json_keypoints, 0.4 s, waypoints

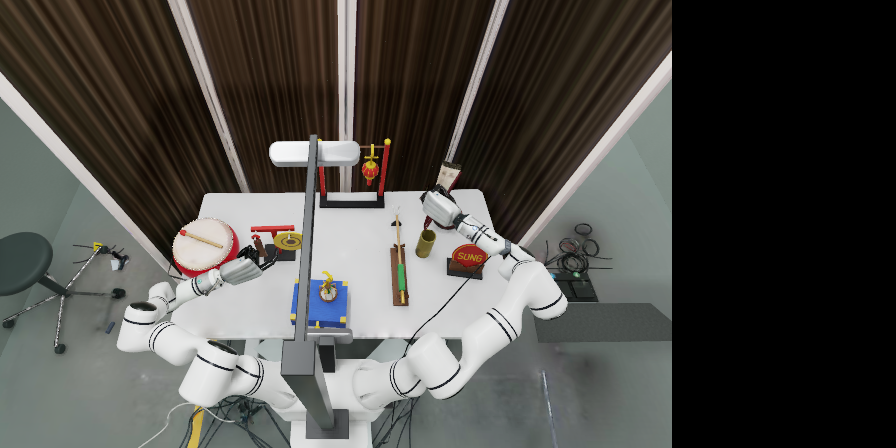R 541 -331 361, 80 -24 -55, 30 95 2, 39, tips -11 93 121, -27 125 147, -23 74 84, -38 78 71, -54 82 61. L 378 210 306, 87 -39 -31, -27 -89 37, 91, tips -3 76 137, 9 152 150, 15 79 82, 32 81 74, 49 84 68. Camera -158 -37 1309, 53 2 -85, 1 -100 -2
{"right": {"points": [445.1, -302.6, 427.6, 531.7, -359.6, 360.3, 549.7, -303.2, 361.8], "thumb": [-11.0, 92.8, 120.7], "index": [-26.5, 125.0, 146.7], "middle": [-23.4, 73.6, 84.4], "ring": [-37.6, 78.0, 70.7], "little": [-54.1, 82.3, 60.9]}, "left": {"points": [273.8, 256.5, 343.0, 363.2, 160.6, 326.5, 392.8, 259.3, 285.7], "thumb": [-2.6, 75.9, 137.0], "index": [8.8, 151.8, 150.2], "middle": [15.1, 79.5, 82.4], "ring": [32.1, 80.9, 74.5], "little": [49.1, 84.3, 67.6]}}

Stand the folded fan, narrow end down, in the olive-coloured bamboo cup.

{"right": {"points": [434.6, -308.6, 415.0, 528.7, -347.6, 350.7, 534.5, -328.5, 350.7], "thumb": [-11.1, 92.7, 120.9], "index": [-26.5, 125.1, 146.7]}, "left": {"points": [273.8, 256.4, 342.9, 362.7, 158.7, 327.1, 393.4, 261.0, 284.9], "thumb": [-2.7, 76.8, 136.4], "index": [8.9, 151.3, 150.3]}}
